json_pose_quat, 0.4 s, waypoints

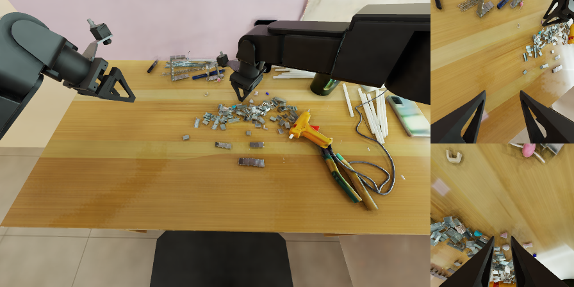R 641 -64 19, -1 1 -100, 81 -59 -2, 29. L 522 248 132, 20 -41 -89, -43 -85 29, 60. Base. Camera 220 26 431, 50 0 -86, 0 -100 0
{"right": {"position": [0.641, -0.064, 0.019], "rotation": [0.009, -0.892, -0.452, 0.003], "gripper": 0.029}, "left": {"position": [0.522, 0.248, 0.132], "rotation": [0.183, 0.952, -0.199, 0.144], "gripper": 0.060}, "base": [0.000, 0.000, 0.000]}

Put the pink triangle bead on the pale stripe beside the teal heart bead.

{"right": {"position": [0.640, -0.065, 0.014], "gripper": 0.031}, "left": {"position": [0.522, 0.248, 0.133], "rotation": [0.181, 0.950, -0.204, 0.149]}, "base": [0.000, 0.000, 0.001]}
